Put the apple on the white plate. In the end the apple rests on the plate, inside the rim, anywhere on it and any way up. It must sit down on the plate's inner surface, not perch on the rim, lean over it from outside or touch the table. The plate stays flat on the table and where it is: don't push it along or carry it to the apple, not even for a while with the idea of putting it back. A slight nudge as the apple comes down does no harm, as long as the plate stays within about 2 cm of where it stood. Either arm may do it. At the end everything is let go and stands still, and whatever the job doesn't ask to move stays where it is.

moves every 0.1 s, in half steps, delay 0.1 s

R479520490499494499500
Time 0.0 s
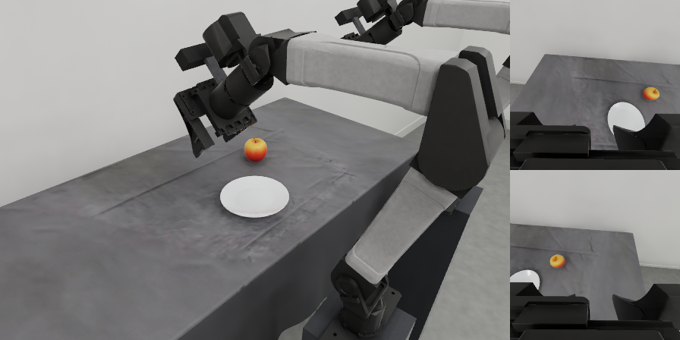C533 R559582494444567549565500576074 L478581399444567549565499576074

R457538481497490497500
R463542481497490494500
R463570475490490487500
R457590475489490483500
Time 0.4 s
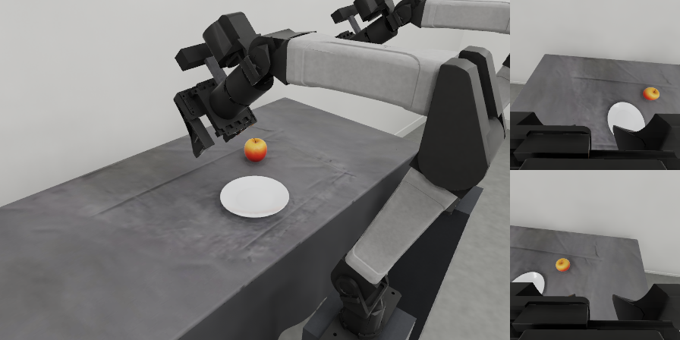C533 R553580493439563547561500579074 L478581399444567549565499576074

R452602469487488482500
R452608467487488479500
R450604468488490480500
R452600469490490482500
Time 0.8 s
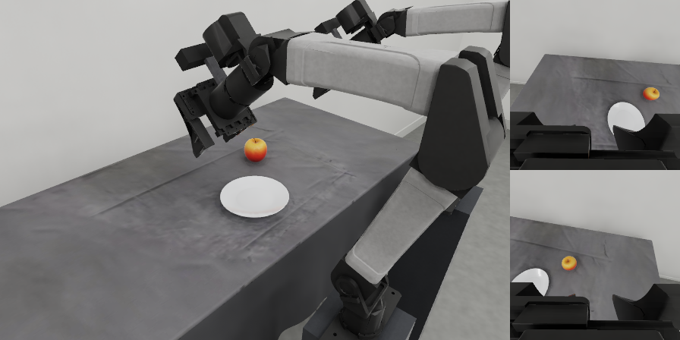C533 R543588489437566541554500584074 L478581399444567549565499576074

R452602469490490482500
R452602469491488480500
R453598471491488480500
R450592471491488480500
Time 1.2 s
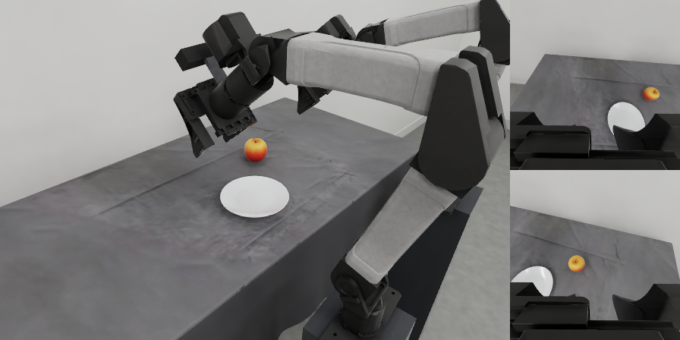C533 R532598485437570534547500588074 L478581399444567549565499576074

R443580475493486485500
R438564478496486490500
R453544485496490493500
R460538486497490492500
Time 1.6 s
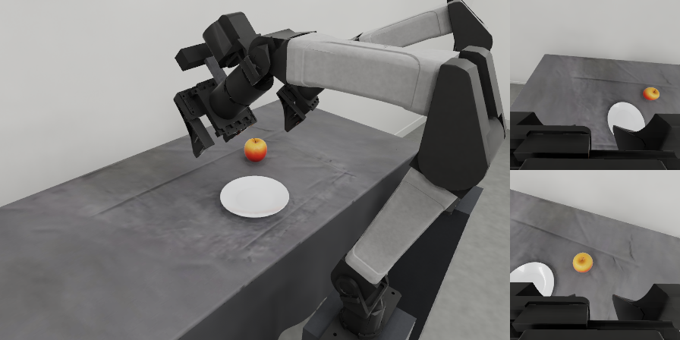C533 R523609481439574528542500591074 L478581399444567549565499576074

R463536489499490493500
R463540486497490492500
R470544485496490490500
R474540486497490492500
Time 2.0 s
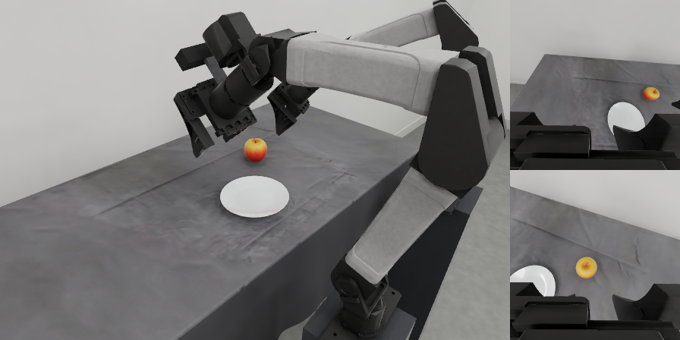C533 R518611481439575526539500592074 L478581399444567549565499576074

R480536486496490493500
R483534486496490493500
R481534487496490493500
R480536486497490492500
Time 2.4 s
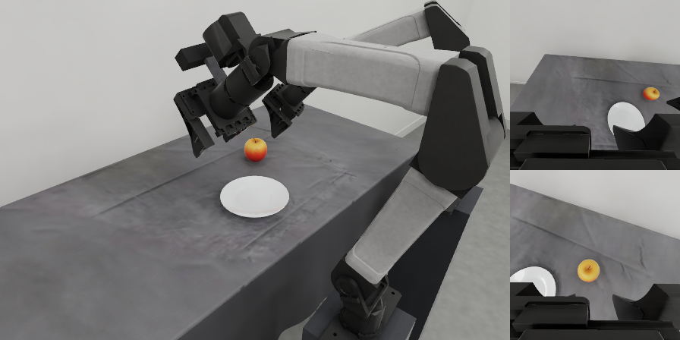C533 R515613481439576524537500593074 L478581399444567549565499576074

R483536486497492492500
R490534485497492492500
R496532487497494492500
R498530487497494492500
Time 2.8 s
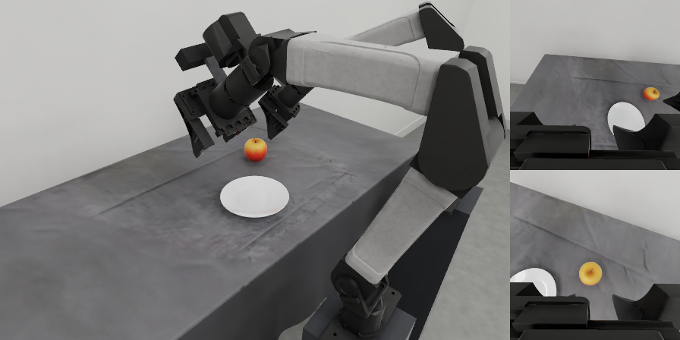C533 R512613480439576523536500593074 L478581399444567549565499576074

R500530489497494492500
R500532489497494492500
R500532489497494492500
R501528490497496494500
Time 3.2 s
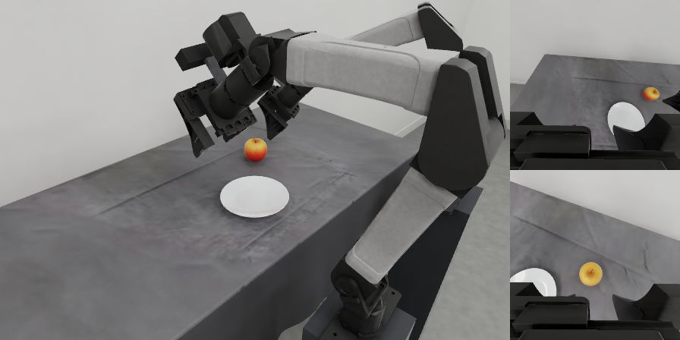C533 R512614480439576523535500594074 L478581399444567549565499576074

R501516493
R504506496
R504506499
R504506499
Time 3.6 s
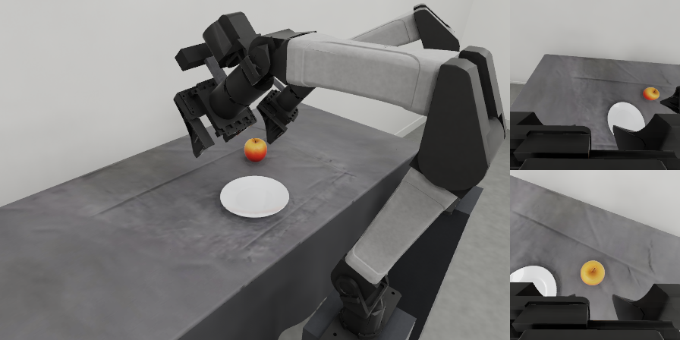C533 R512616479440577521534500594074 L478581399444567549565499576074

R504506499
R504506499
R504506499
R504506499
R504506499
R504506499
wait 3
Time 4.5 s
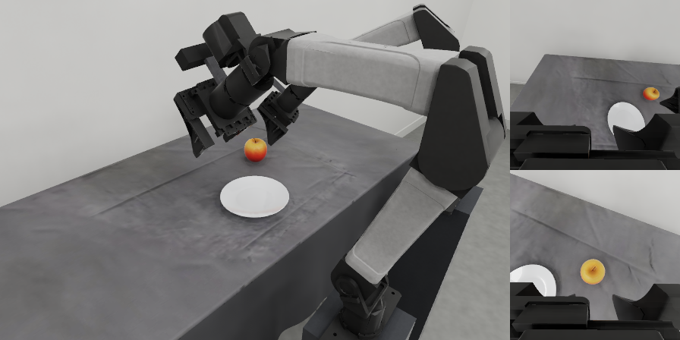C533 R512617479441578521534500594074 L478581399444567549565499576074

hold
R476516504
R455532509500498500500
R446540512
R445534516
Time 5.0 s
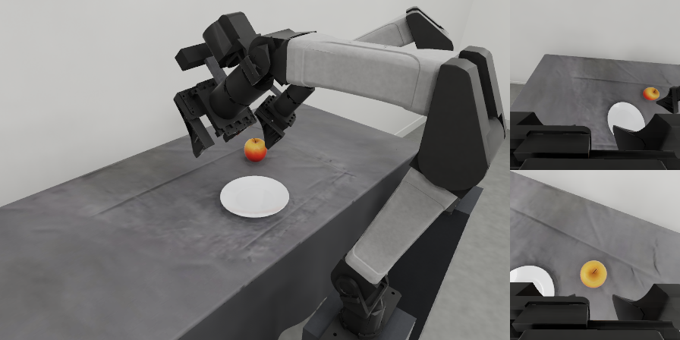C533 R510622479442579520533500594074 L478581399444567549565499576074

R446514518503500506500
R449502517503500508500
R455502515501500507500
R462502513503500506500
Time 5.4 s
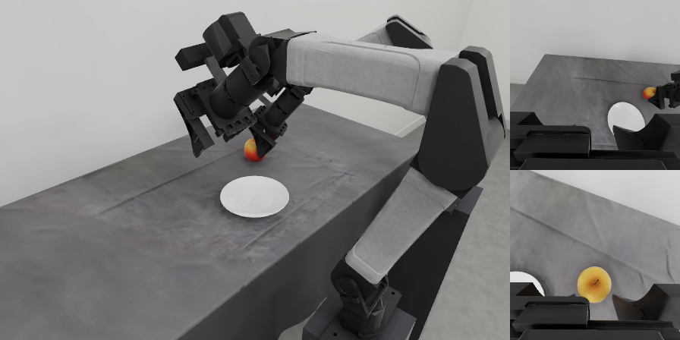C533 R504629480443580520533500594074 L478581399444567549565499576074

R465500513503500506500
R466496512503500506500
R468494513503500506500
R468494513503500506500
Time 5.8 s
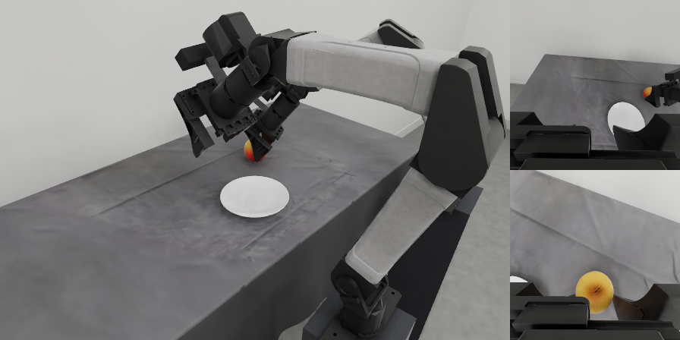C533 R502632481443580519533500595074 L478581399444567549565499576074

R468496513503500506500
R472494512503500506500
R476490510503500506500
R477484509503500506500
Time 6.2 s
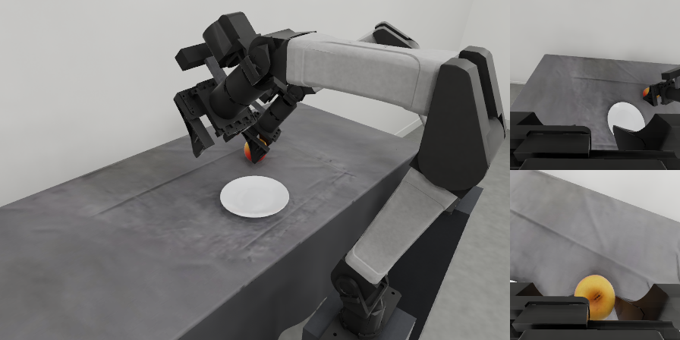C533 R501634481443580519533500595074 L478581399444567549565499576074

R477482509503500506500
R477484509503500506500
R479484510503500506500
R486488506
R493494504
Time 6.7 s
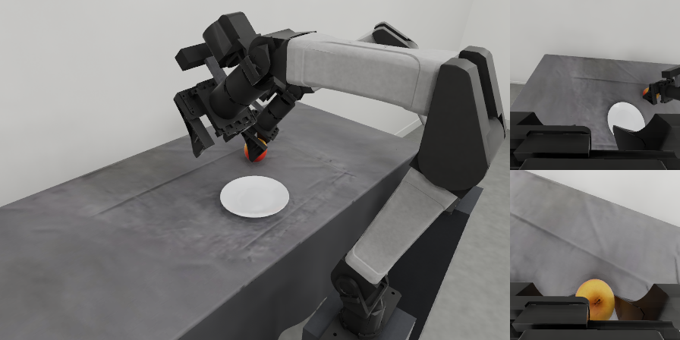C533 R498632482441578520533500595074 L478581399444567549565499576074

R497498503
hold
hold
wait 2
R500500500500500500460
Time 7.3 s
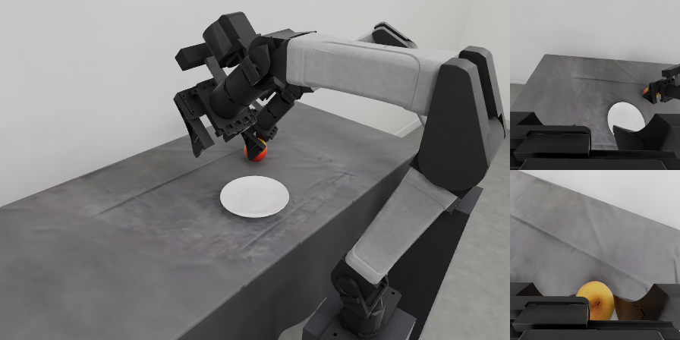C533 R498632482441578520532500595074 L478581399444567549565499576074

R500498500500500500460
R501498501500500500460
R500498500500500500460
R501470487500494500460
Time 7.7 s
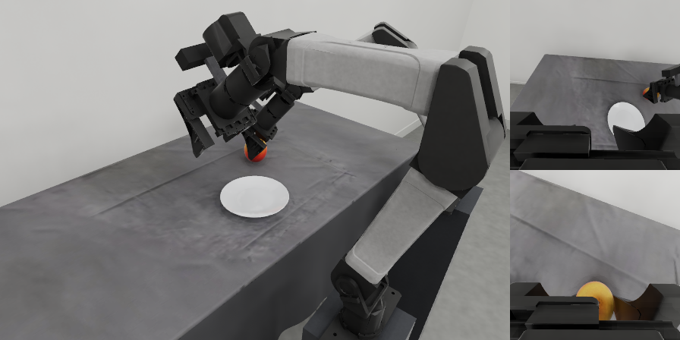C533 R498632482441578520532500595064 L478581399444567549565499576074

R501444473500490500490
R499422438500482503490
R493402407500476508490
R490398395502474513490
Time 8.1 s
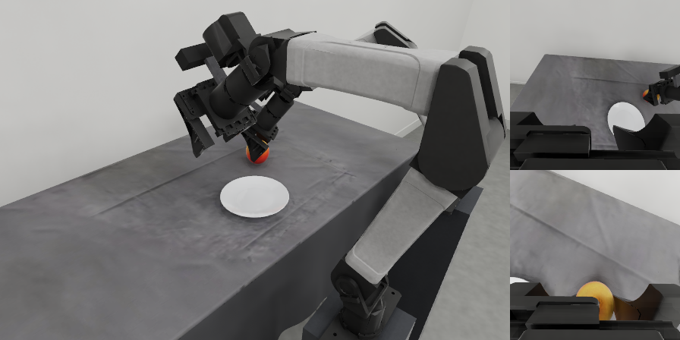C533 R499631477445582516528499596064 L478581399444567549565499576074

R489402400502478516490
R498420411500482511490
R509448416499484507490
R512464416499484504490
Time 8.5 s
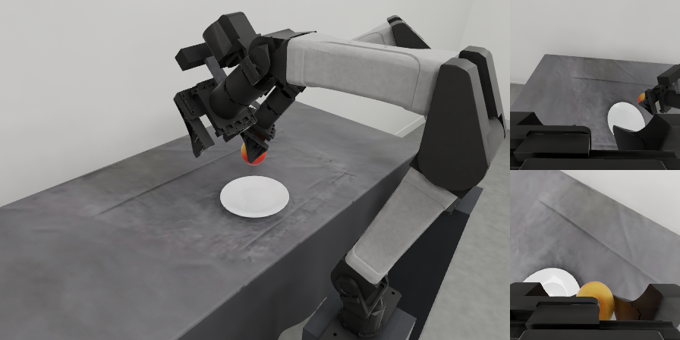C533 R496622460440579509514499599064 L478581399444567549565499576074

R515470414499486504490
R519484412499486504490
R520498416499486504490
R519502426499488504490
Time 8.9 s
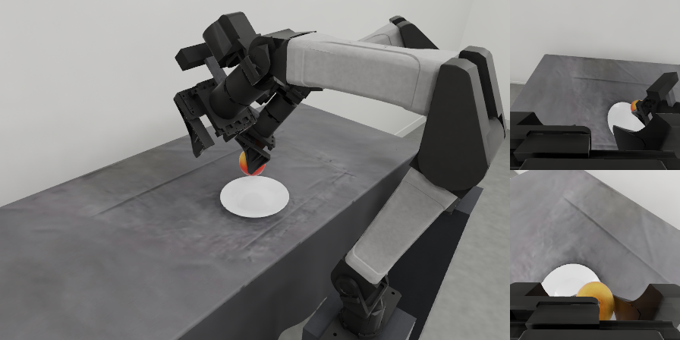C533 R496622445439579502503499600064 L478581399444567549565499576074

R519496452497494503490
R517498466497498503490
R514504477497498506490
R515512479
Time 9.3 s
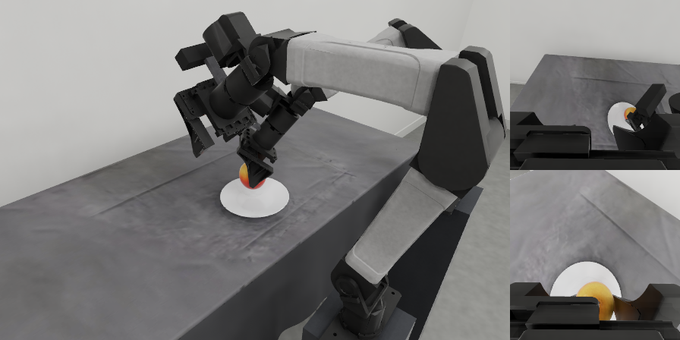C533 R496625436438579498496499600064 L478581399444567549565499576074

R521514479497498500490
R521512481
R517510486497498500490
R518512487
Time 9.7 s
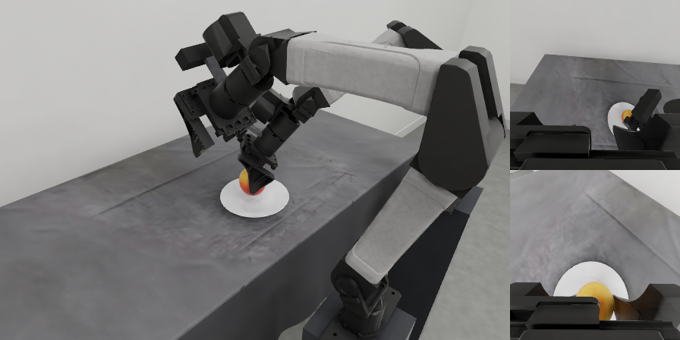C533 R496627433437578496493499600064 L478581399444567549565499576074

R518514487497498497490
R518518487
R518520487
R520520491
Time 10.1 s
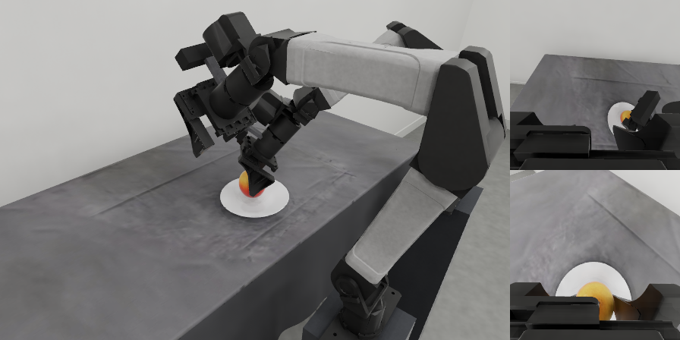C533 R496627432436577496492499600064 L478581399444567549565499576074

R521522496
R521520498
R520518500
R521520498
R520520500
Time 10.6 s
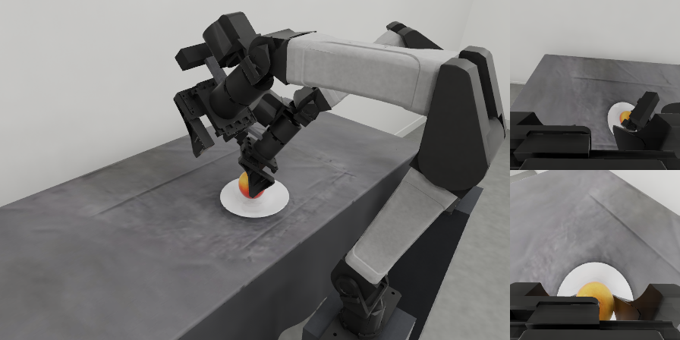C533 R496628431436577495492499600064 L478581399444567549565499576074

R517514500
R507502499
R501496499
R501496499
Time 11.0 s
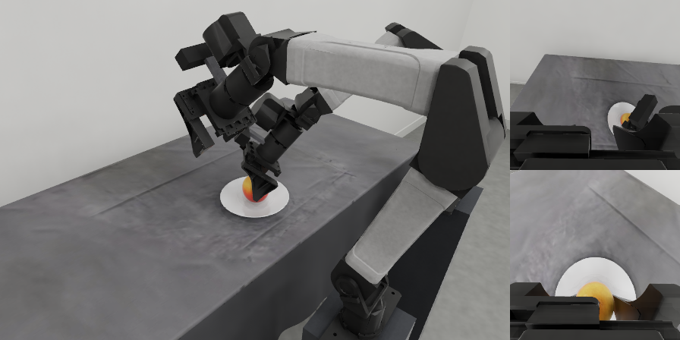C533 R498631431438578495492500600064 L478581399444567549565499576074

R501496499
R501496499
R503496500
R503496500
R503496500
R501496499
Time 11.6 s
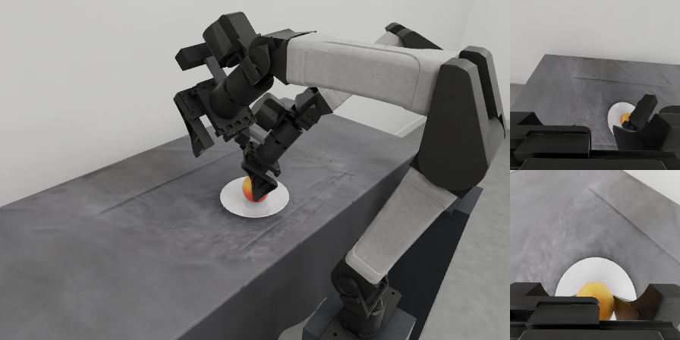C533 R498631431438578495493500600064 L478581399444567549565499576074

R503496500
R503496500
R501496499500498500514
R500496500501498501511
R500494500501498501510
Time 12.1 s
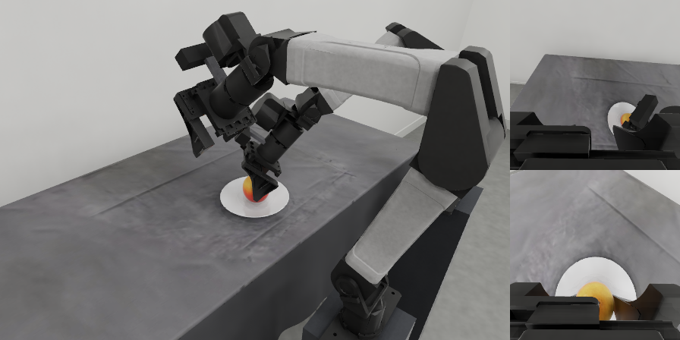C533 R499631431438578495493500600069 L478581399444567549565499576074

R499492499
R523458503
R548426505
R561390506
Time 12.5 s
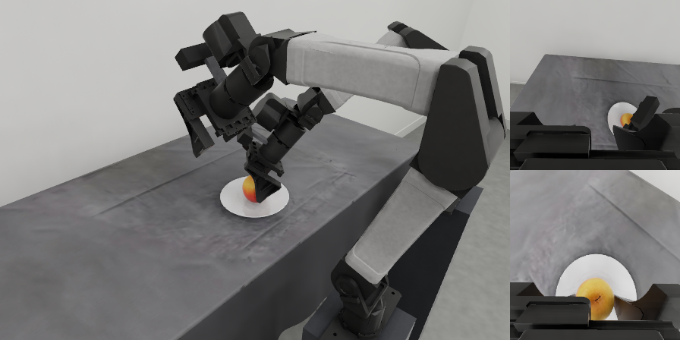C533 R502629431439579495493500600073 L478581399444567549565499576074

R554368508500498506500
R531410505500498506500
R504456504
R490490504
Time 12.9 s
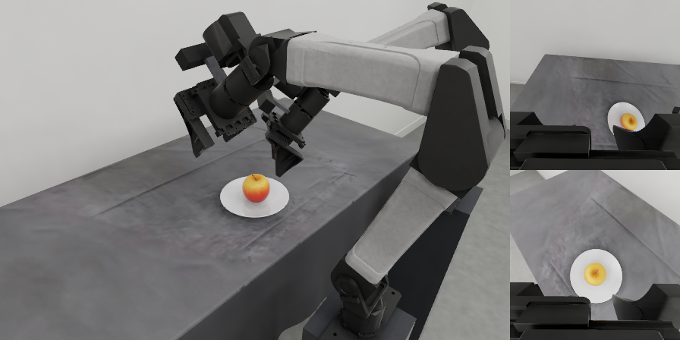C533 R511611431438578495493501600073 L478581399444567549565499576074

R490500504
R490502504
R490502504
R490502504
R492500503
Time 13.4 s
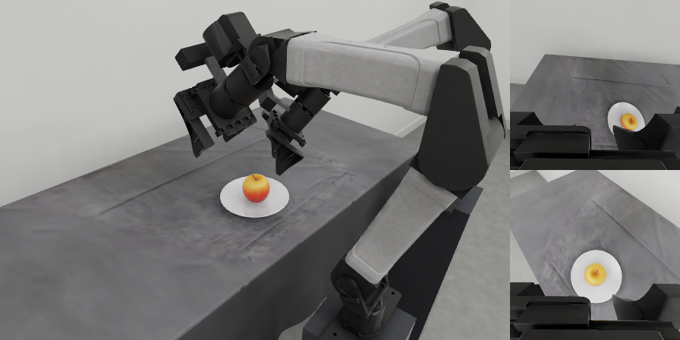C533 R511611431437578495492500600073 L478581399444567549565499576074

R493502501
R494506500
R497508500
R499506501
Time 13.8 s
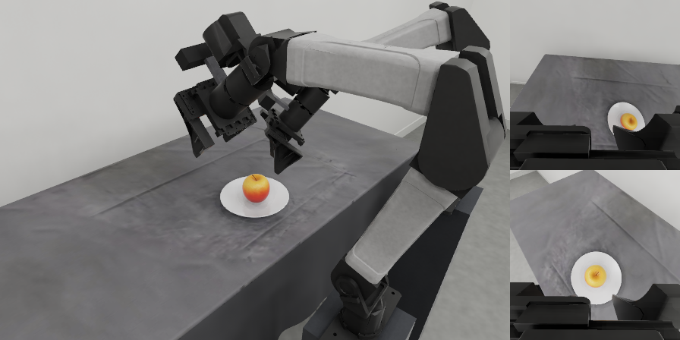C533 R510610431437577494491500600073 L478581399444567549565499576074

hold
hold
hold
hold
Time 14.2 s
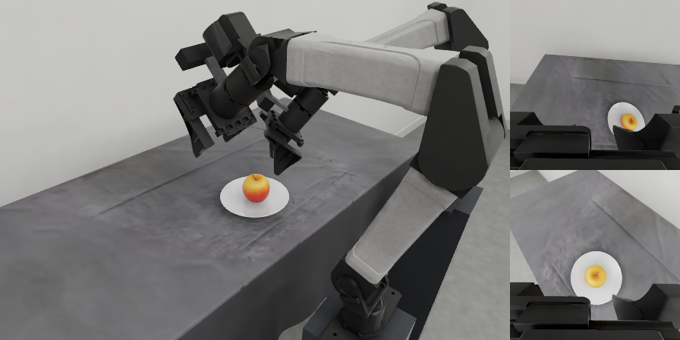C533 R510611431437578494491500600073 L478581399444567549565499576074

hold
hold
hold
hold
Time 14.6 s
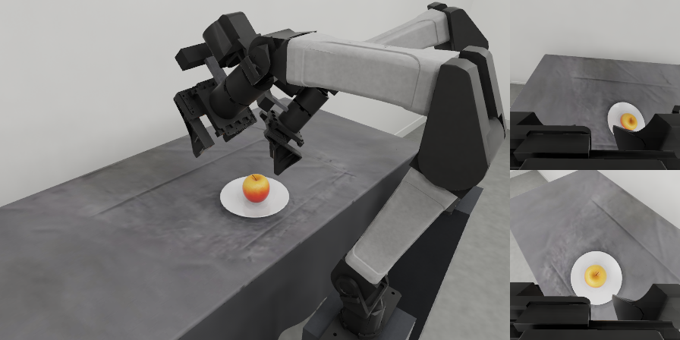C533 R510611431437578494491500600073 L478581399444567549565499576074

hold
hold
hold
hold
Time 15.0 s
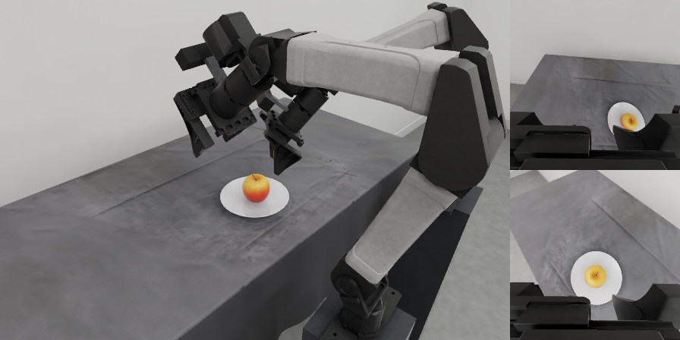C533 R510611431437578494491500600073 L478581399444567549565499576074

hold
hold
hold
hold
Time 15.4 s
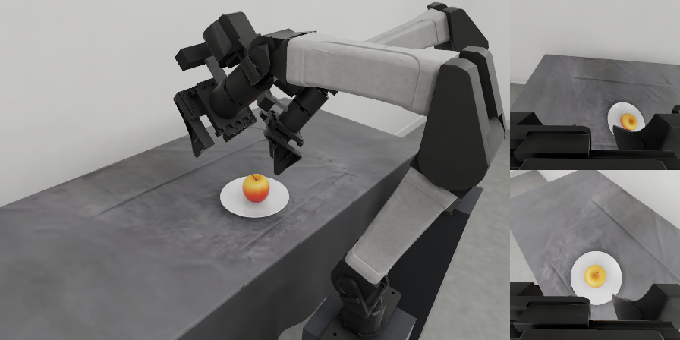C533 R510611431437578494491500600073 L478581399444567549565499576074

done
